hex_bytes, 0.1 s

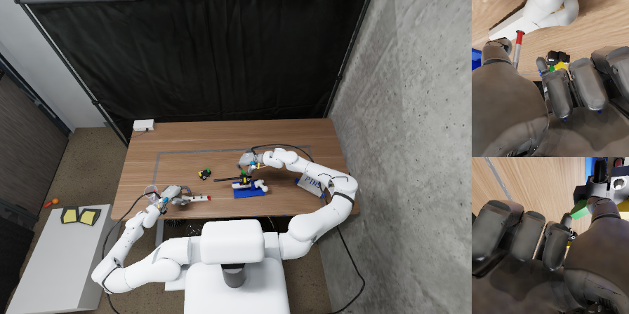R 34 1237 701, 1 100 1, 65 0 -76, 27, tips -62 -145 232, -59 -182 233, -30 -144 134, -9 -147 131, 10 -154 123. L -289 1324 585, 51 85 12, -8 -9 99, 41, tips -64 143 225, -63 194 226, -30 153 127, -9 155 123, 10 161 115. Camera 1392, -1 84 54, 100 1 0

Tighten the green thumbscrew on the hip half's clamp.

7FC8068018067C18CCFFF8008008008008008008008008008008008008008008008008008008008008008CA800800800800800800800800800800800800800800800
